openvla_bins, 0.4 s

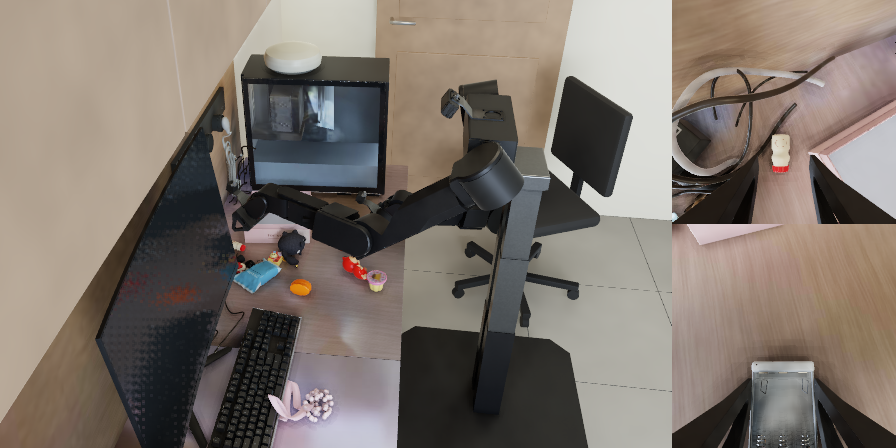R 90 26 2084, -58 51 63, 35 -55 76, 47. L -283 1 1988, -56 45 69, 48 -50 72, 39. Camera 1217, 0 -83 -56

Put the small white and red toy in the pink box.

117 100 114 126 127 123 8 128 128 128 128 128 128 98
